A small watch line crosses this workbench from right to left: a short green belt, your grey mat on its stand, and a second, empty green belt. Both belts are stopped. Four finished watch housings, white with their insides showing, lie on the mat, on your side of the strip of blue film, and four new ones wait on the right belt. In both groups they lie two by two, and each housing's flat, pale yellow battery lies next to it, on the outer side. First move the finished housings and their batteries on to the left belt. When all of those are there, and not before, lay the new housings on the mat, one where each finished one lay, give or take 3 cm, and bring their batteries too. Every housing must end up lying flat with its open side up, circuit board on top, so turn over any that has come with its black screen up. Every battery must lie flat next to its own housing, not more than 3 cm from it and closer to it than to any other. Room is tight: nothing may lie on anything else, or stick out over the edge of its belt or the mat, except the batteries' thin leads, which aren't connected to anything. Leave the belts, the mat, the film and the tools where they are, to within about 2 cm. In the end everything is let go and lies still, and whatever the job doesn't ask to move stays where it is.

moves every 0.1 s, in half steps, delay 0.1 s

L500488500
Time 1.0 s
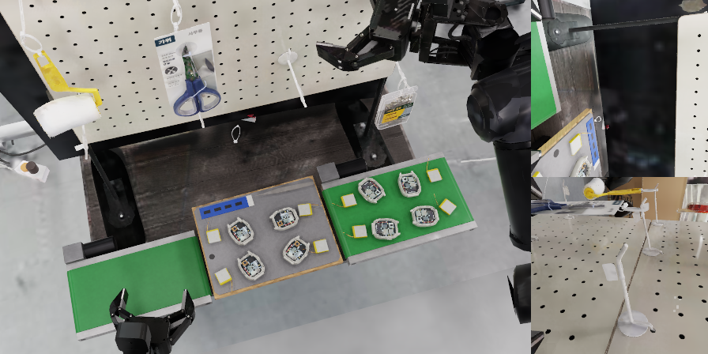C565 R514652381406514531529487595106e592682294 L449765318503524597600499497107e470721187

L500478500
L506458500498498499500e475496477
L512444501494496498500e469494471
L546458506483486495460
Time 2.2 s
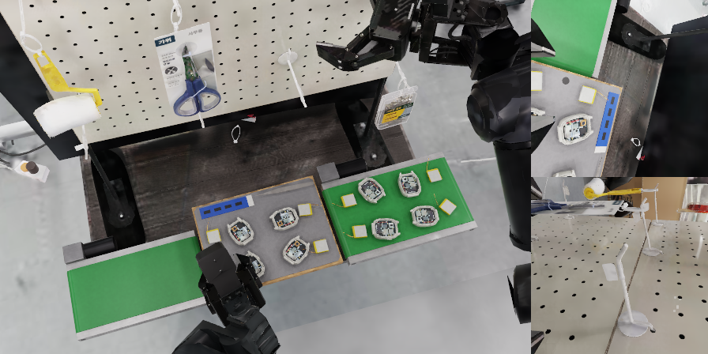C565 R514652381406514531529487595106e592682294 L482757322470573561585492552058e470722210

L545498508473484501500e483476593
L511504513495498505500
L499516504
L499514502
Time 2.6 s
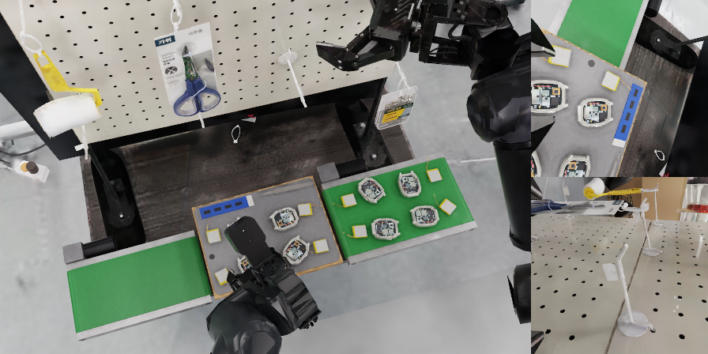C565 R514652381406514531529487595106e592682294 L491758323466582545579500561058e467719226

L499506502e488498505
L500500500e488498505
L496498501
hold
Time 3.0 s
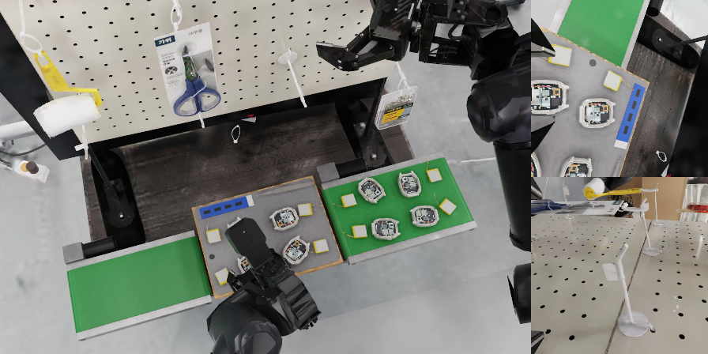C565 R514652381406514531529487595106e592682294 L490759323466582545579500561058e465718227

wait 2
L501500504
L500504508
L503510519502502501500
L505514528502504501500e481486530
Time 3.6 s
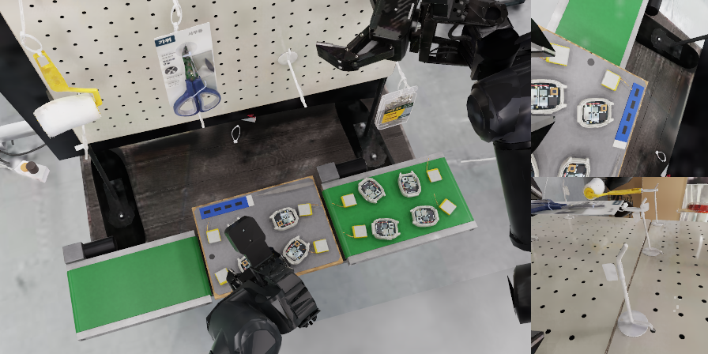C565 R514652381406514531529487595106e592682294 L490760324465582546580500560058e465718228

L502518521e477486531
L496520515
L500532506
L501540502
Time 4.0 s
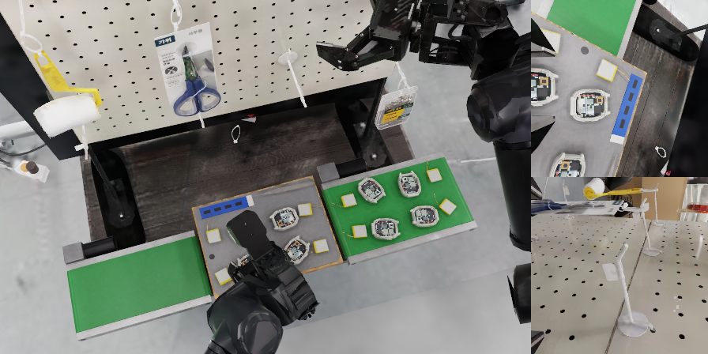C565 R514652381406514531529487595106e592682294 L491764328466582547580500559058e462716232

L502534499e487496509
L501524496e483494510
L496512501
L500508500
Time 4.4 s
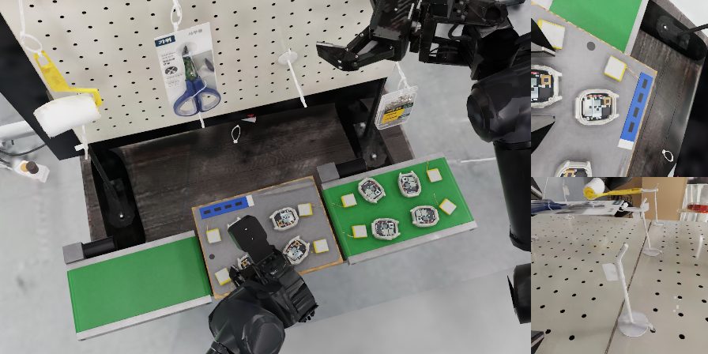C565 R514652381406514531529487595106e592682294 L491769328466582546580500559058e461715233

L500504500500502500463
L500502500500502500463e485494510
L500490500500500500475e480492513
L498476501499500502480
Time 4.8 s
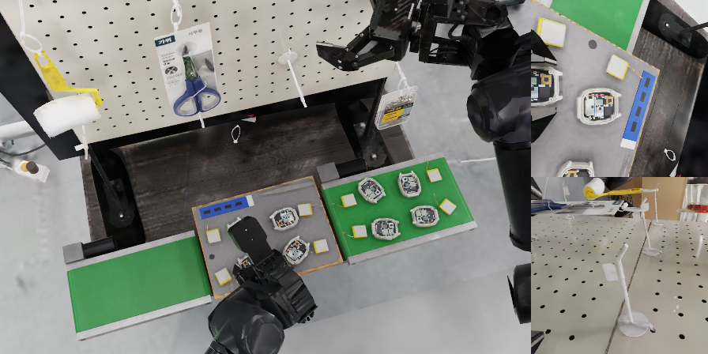C565 R514652381406514531529487595106e592682294 L491770328467582546581500559041e459715234

L493456502500502500480
L485446500500502500480
L448462500502506501490
L416486498502510501490
